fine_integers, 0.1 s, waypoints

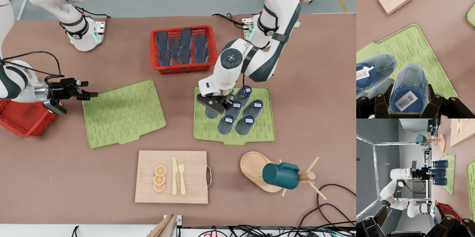R 462 -316 262, -2 100 4, 0 4 -100, 90. L 481 205 131, 0 -2 -100, -55 -83 2, 66. Camera 891 64 1040, -35 -3 -93, 0 100 -3
46221,-31583,26184,-15329,-154,198,8960,48134,20454,13061,29907,-8965,156,6616

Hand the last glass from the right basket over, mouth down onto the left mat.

46220,-31585,26197,-15398,-152,198,8906,47234,22498,11381,30222,-8770,-64,2537
